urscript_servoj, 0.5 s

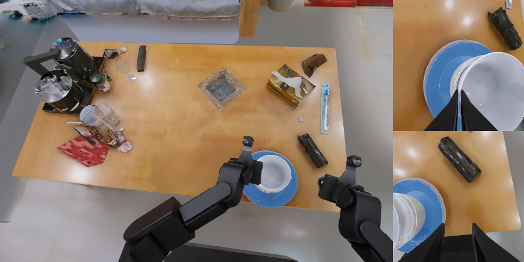R joints -27 39 42 -108 -51 -55 67, 553 -242 142, 44 9 -89, -17 -97 -19, 35. L joints 36 -10 -55 88 52 43 -62, 588 -26 116, 35 -39 -85, -20 -92 34, 3. Torso joints 194. Base. Camera 385 51 932, 36 15 -92, 12 -99 -11
servoj([-0.4652, 0.6782, 0.7350, -1.8835, -0.8965, -0.9649, 1.1697]) # right
rq_move(166) # right
servoj([0.6367, -0.1720, -0.9571, 1.5319, 0.9076, 0.7554, -1.0765]) # left
rq_move(247) # left
set_torso([0.194])
set_base([0.000, 0.000, 0.0000])

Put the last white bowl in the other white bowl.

rq_move(164) # right
servoj([0.6323, -0.1720, -0.9537, 1.5247, 0.9087, 0.7481, -1.0645]) # left
rq_move(198) # left
set_base([0.000, 0.000, 0.0003])
